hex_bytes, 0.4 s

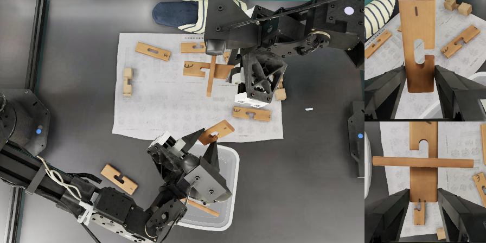R 77 544 216, -41 91 6, 13 -1 99, 27. L 33 614 102, 48 44 76, 70 32 -63, 27. Camera 790, -2 98 22, 100 2 0

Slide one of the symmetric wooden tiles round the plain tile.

800800800800800800FFF8AB7A588FA1FA99678FFF
